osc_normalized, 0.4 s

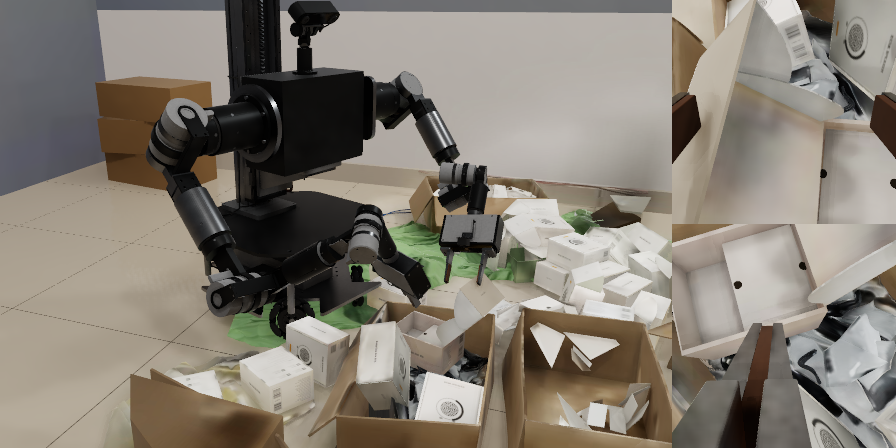R 589 -169 286, 7 53 -85, 98 -21 -5, 0. L 649 -61 327, 27 -69 -67, -96 -21 -18, 73. Base. Camera 1303 -1248 947, -63 70 -34, 75 67 0

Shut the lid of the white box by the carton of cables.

[0.129, -0.001, -0.014, 0.037, 0.290, -0.343, 1.00, -0.323, 0.014, 0.008, 0.103, -0.266, -0.262, -1.00, 0.000, 0.000, 0.000]
